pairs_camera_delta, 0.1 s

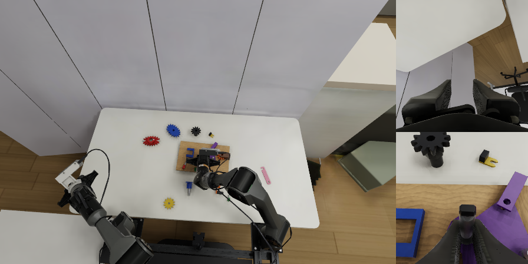R 27 112 1136, 4 -42 91, 100 7 -1, 11. L -485 207 891, -54 -2 84, -64 66 -39, 32. Camera 1091, 1 -49 -87

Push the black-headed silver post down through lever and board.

R: position x=+1 y=+1 z=-3 rotation rx=-0.1 ry=+0.2 rz=-0.2 grip=-11 | L: position x=+0 y=+0 z=+0
